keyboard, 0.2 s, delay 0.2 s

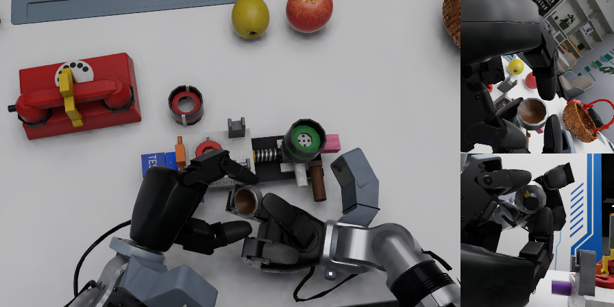R 24 625 170, -53 -84 12, -76 53 38, 33, tips 4 63 128, 2 103 123, -41 42 60. L 19 615 163, 90 41 14, -14 56 -81, 44, tips 3 -57 120, -1 -115 127, -40 -49 61. Camera 776, 0 94 34, 100 0 0

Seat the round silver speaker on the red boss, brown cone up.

R> x14 L> x26 thumb 0 -2 0 index 0 1 0
